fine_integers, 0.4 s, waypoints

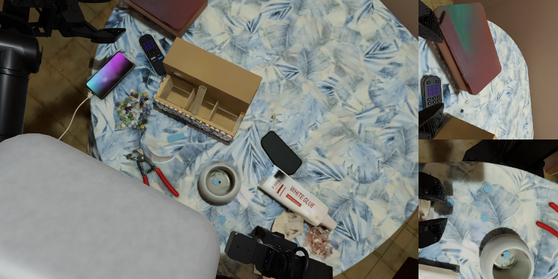R 181 -186 85, -8 24 -97, 93 37 1, 25. L 383 456 140, 77 -29 -57, -36 -93 -1, 92. Camera 187 -37 917, 13 12 -98, 67 -74 0
18120,-18571,8489,-16455,-24220,-2271,2505,38273,45639,13975,26025,-4896,13614,9240

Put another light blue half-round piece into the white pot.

17315,-19893,5918,-16561,-24146,-2120,2580,38273,45639,13975,26025,-4896,13614,9240
